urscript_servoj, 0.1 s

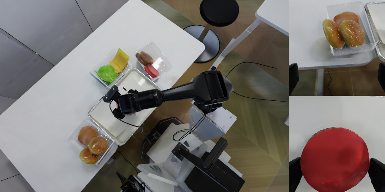R joints 52 109 -94 -12 69 49, 289 22 103, 26 0 -97, 11 -99 3, 82. L joints -6 -1 -27 5 69 -6, 94 293 155, 80 4 -60, 0 -100 -7, 100. Camera 143 42 745, 16 -17 -97, -73 -68 0
servoj([0.9089, 1.9046, -1.6418, -0.2108, 1.2066, 0.8596]) # right
rq_move(45) # right
servoj([-0.1023, -0.0190, -0.4731, 0.0910, 1.2070, -0.0970]) # left
rq_move(0) # left

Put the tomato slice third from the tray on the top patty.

servoj([0.9160, 1.9332, -1.6259, -0.2199, 1.1962, 0.8046]) # right
rq_move(53) # right
